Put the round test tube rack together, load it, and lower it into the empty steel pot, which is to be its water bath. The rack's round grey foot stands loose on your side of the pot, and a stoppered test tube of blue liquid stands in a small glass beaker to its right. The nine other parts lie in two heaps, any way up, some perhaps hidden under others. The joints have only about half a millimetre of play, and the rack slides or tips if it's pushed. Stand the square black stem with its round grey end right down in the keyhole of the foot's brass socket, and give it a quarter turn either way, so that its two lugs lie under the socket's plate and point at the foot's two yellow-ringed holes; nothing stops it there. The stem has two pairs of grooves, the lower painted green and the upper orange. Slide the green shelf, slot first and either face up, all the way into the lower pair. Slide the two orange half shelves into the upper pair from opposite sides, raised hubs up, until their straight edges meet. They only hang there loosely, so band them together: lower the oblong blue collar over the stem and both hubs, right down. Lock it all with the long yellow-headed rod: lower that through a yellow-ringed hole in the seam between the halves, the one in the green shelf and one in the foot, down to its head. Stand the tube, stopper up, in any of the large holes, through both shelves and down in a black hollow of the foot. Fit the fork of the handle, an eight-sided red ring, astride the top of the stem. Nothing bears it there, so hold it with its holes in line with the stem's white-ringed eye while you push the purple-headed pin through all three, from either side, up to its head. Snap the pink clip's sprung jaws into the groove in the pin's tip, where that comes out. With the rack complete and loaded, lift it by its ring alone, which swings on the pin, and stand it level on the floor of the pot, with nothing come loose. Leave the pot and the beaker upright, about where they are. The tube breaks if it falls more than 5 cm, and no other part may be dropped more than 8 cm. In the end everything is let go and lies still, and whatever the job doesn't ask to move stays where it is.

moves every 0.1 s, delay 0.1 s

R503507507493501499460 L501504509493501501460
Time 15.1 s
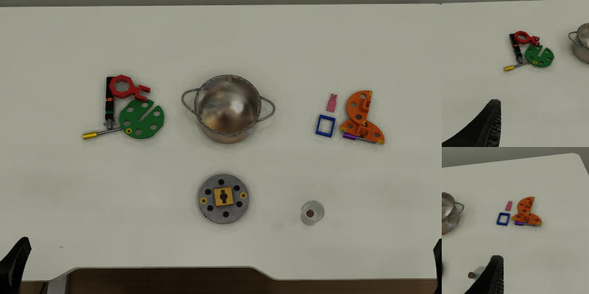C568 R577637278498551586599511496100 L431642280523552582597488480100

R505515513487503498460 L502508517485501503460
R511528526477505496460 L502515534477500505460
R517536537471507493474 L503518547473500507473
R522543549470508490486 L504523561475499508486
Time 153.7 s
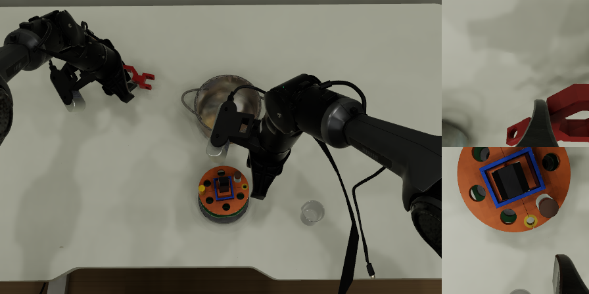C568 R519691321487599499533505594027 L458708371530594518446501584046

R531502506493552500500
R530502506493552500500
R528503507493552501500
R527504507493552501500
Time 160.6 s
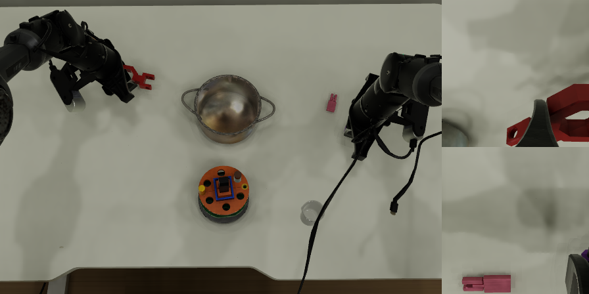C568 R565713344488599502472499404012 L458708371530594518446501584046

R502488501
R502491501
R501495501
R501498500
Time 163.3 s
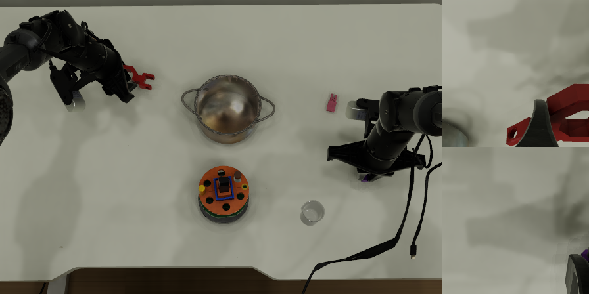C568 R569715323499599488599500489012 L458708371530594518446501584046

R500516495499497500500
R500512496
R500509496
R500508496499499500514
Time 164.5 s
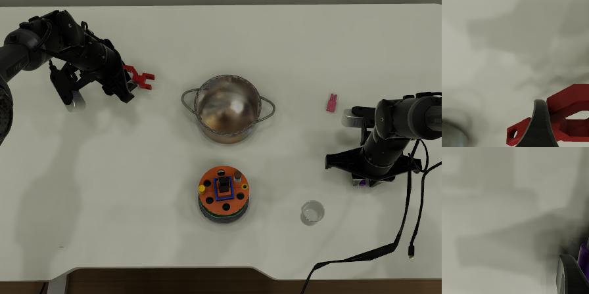C568 R569720322499599488600500492023 L458708371530594518446501584046

R500476504
R501474504
R501476505
R501482505
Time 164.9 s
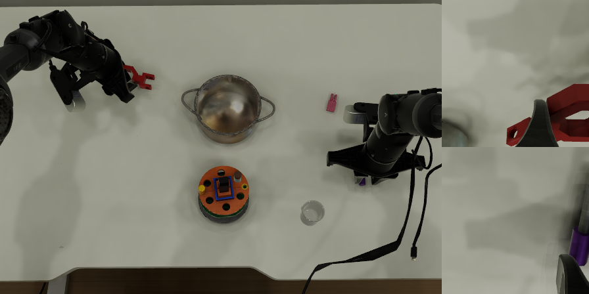C568 R569715322499599487600500493023 L458708371530594518446501584046

R501488505
R500492505
R500493505
R500493505
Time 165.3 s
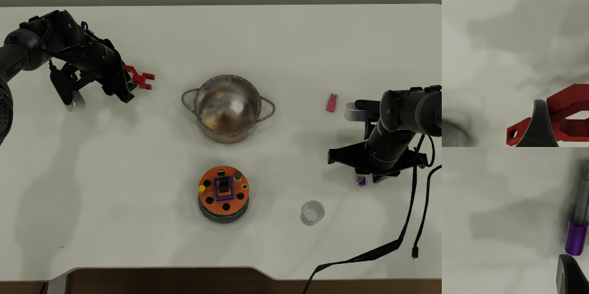C568 R569713322499599487600500493023 L458708371530594518446501584046

R501493505
R501494504
R500496503
R500498502
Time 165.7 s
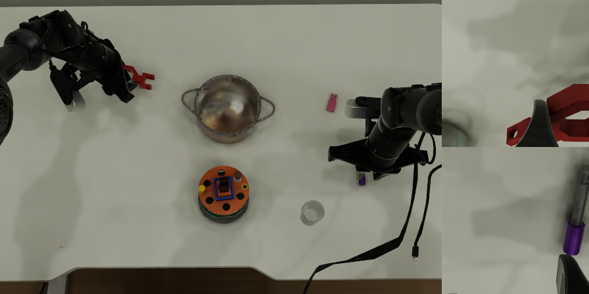C568 R569711323499599488600500493023 L458708371530594518446501584046

hold
hold
hold
R491499499503500504505 L504499493499503500500
R482498498506500508505 L508498485498506501500
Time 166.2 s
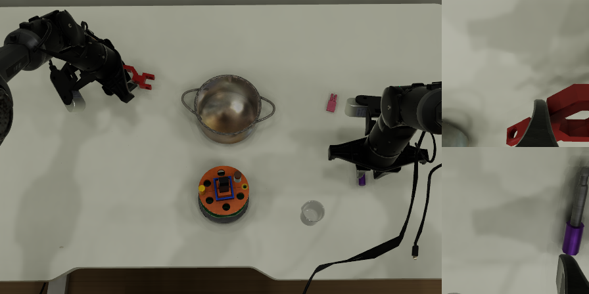C568 R569711323499599488600500493024 L458708371530594518446501584046

R475496494514499511500 L517495471496512501500
R471495492522500512500 L524493459494517501500
R483492488528501506500 L532490447493524501500
R497489487532502500500 L536488440492528501500
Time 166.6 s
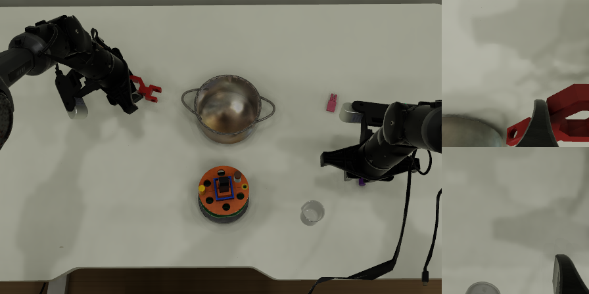C568 R562709321489599503599511494027 L463706362531594511457504590046

R515490486528503493500 L541484440494534500500
R526492487524504488500 L544482442495537499500
R524498493516504489500 L549480452499539498500
R520504498511504491500 L552479460501541497500
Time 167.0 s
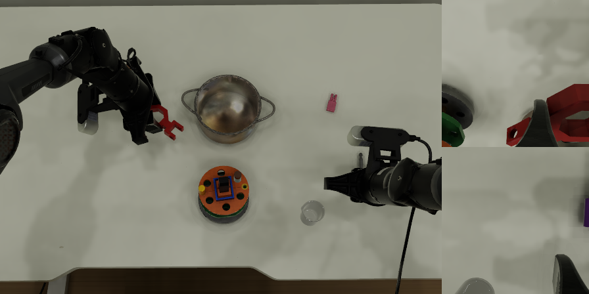C568 R565706316496595531600506494027 L476700343532594494491509599046

R512508502506503495500 L550480472503538497500
R507512503503501497500 L548480483505535496500
R504511500 L538485490505526496500
R503508498 L529492491503520497500
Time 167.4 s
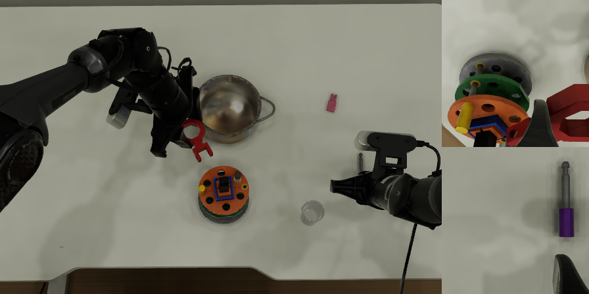C568 R568707317502592539600502492027 L492693333532594485532504595046

R502505498 L518498489501512499500
R503505498 L512501488500508499500
R503505498 L507502487500504500500
R503504498 L503502487
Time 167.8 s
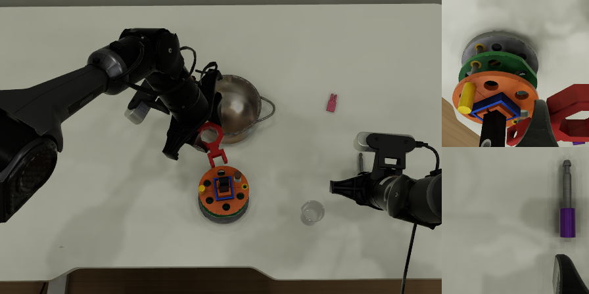C568 R568707317502592539600501492027 L498691330532593483544502590046

R502503498 L502501491
R501502498 L501500497
R501502497
R501501498
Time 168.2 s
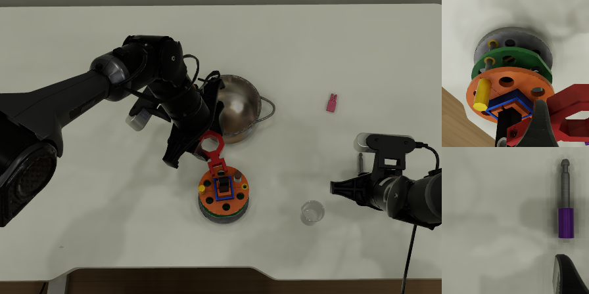C568 R569708317503592539600501492027 L498691327531593481546503589046

hold
hold
hold
hold
